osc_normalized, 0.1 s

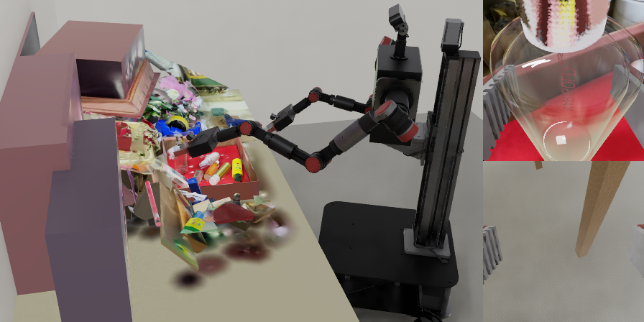R 609 -399 -140, 74 1 -67, 1 -100 1, 70. L 839 315 96, 90 -4 -43, -5 -100 -1, 52. Base. Camera 185 2302 1212, 18 -85 -49, -98 -20 0

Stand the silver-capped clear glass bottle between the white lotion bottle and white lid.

[0.000, 0.000, 0.000, 0.000, 0.000, 0.000, -1.00, 0.002, -0.012, 0.010, -0.005, -0.008, -0.012, -1.00, 0.000, 0.000, 0.000]
